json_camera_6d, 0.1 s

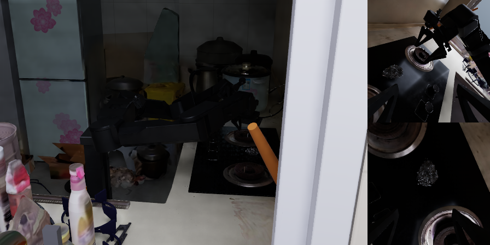R 285 36 1805, 18 79 58, 83 20 -52, 76. L 243 -92 1952, 15 56 -82, -76 -46 -46, 83. Base. Camera 793, 0 -94 -34
{"right": {"position": [0.285, 0.036, 1.805], "rotation": [0.530, -0.577, 0.622, 0.829, 0.195, -0.524], "gripper": 0.076}, "left": {"position": [0.243, -0.092, 1.952], "rotation": [0.636, -0.687, -0.353, -0.757, -0.465, -0.460], "gripper": 0.083}, "base": [0.000, 0.000, 0.000]}

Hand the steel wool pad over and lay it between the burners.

{"done": true}
